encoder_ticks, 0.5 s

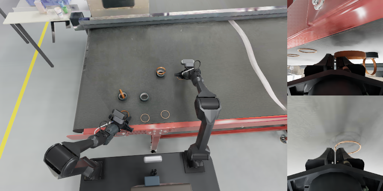R joints -5 120 -88 -1 29 1, 528 -345 39, 56 -7 -82, 12 99 -1, 1. L joints -35 83 -18 -1 -25 1, 258 74 37, 64 -51 -57, 62 78 0, 3. Camera -96 -6 936, 48 -3 -87, -11 -99 -2
1990,3409,1043,2032,2383,2061,1,1654,2991,1838,2034,1763,2056,3

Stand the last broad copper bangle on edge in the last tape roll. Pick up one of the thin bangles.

1993,3400,1041,2024,2387,2071,0,1652,2978,1829,2026,1783,2056,0
